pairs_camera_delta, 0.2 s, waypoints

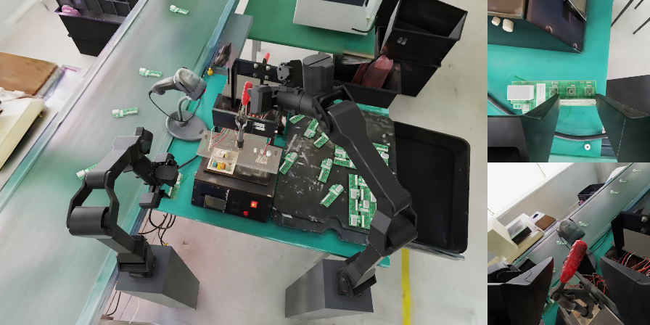R 36 -180 735, -71 -34 61, 70 -28 66, 50. L -245 93 962, 34 55 77, -14 83 -53, 36. Camera 942, 2 -50 -87

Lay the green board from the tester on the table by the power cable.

R: rotation rx=+0.0 ry=+0.0 rz=+0.0 grip=-1 | L: position x=-5 y=+6 z=+5 rotation rx=+1.3 ry=+3.4 rz=+1.3 grip=-7
